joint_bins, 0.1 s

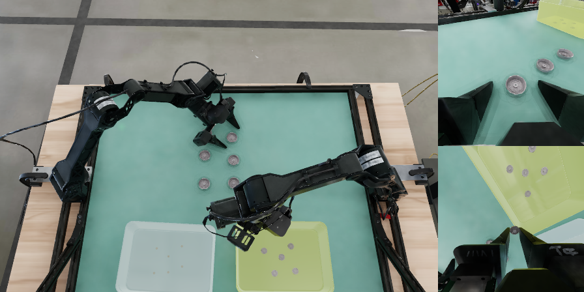R joints 14 122 110 -79 0 -133, -101 -68 108, 2 -3 -100, -84 54 -3, 17. L joints 37 135 87 -17 50 55, 192 -11 11, -44 -69 -58, -85 52 3, 80. Camera -300 12 1017, 41 1 -91, 0 -100 -1

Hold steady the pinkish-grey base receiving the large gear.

128 128 128 128 128 128 35 128 128 128 128 128 128 255
